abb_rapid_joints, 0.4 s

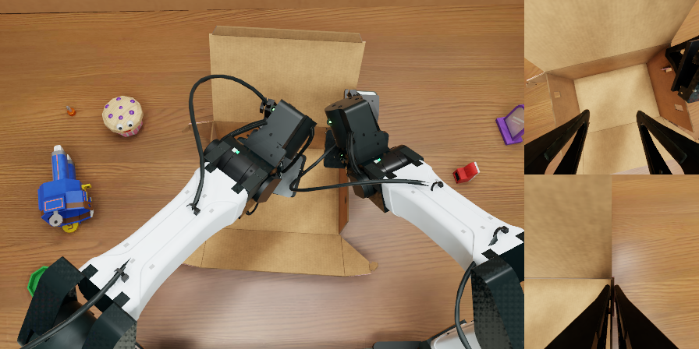R joints 25 95 56 -17 17 24, 387 -130 103, 61 -6 -79, -9 -100 0, 5. L joints -39 96 74 -44 -9 -19, 321 16 152, 42 -14 -89, -33 -94 0, 59. Camera 23 42 902, 35 -1 -94, -3 -100 0
T_ROB_R: MoveAbsJ [25.3,95.2,56.0,-17.1,17.2,24.1], vmax, fine, tool0;
T_ROB_R: g_MoveTo 4.9;
T_ROB_L: MoveAbsJ [-39.5,96.0,74.2,-43.7,-9.2,-18.7], vmax, fine, tool0;
T_ROB_L: g_MoveTo 59.0;

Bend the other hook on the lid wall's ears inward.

T_ROB_R: MoveAbsJ [25.1,95.2,56.0,-17.5,17.2,23.9], vmax, fine, tool0;
T_ROB_R: g_MoveTo 0.2;
T_ROB_L: MoveAbsJ [-29.5,98.3,77.8,-48.1,-4.9,-13.1], vmax, fine, tool0;
T_ROB_L: g_MoveTo 60.2;
